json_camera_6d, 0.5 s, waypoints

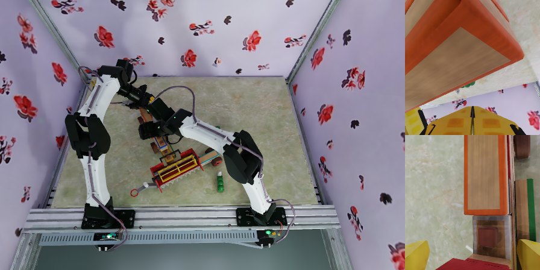R -210 -14 892, -58 15 80, 78 -19 60, 75. L -210 -127 930, 63 35 69, 19 -93 30, 0. Camera 912, 2 -48 -88
{"right": {"position": [-0.210, -0.014, 0.892], "rotation": [-0.241, -0.970, 0.009, 0.778, -0.188, 0.599], "gripper": 0.075}, "left": {"position": [-0.210, -0.127, 0.930], "rotation": [-0.749, 0.055, 0.660, 0.194, -0.935, 0.298], "gripper": 0.000}}

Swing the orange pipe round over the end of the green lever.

{"right": {"position": [-0.210, -0.014, 0.892], "rotation": [-0.237, -0.972, 0.013, 0.787, -0.184, 0.588], "gripper": 0.075}, "left": {"position": [-0.259, -0.101, 0.912], "rotation": [-0.754, 0.065, 0.654, 0.204, -0.923, 0.326], "gripper": 0.000}}
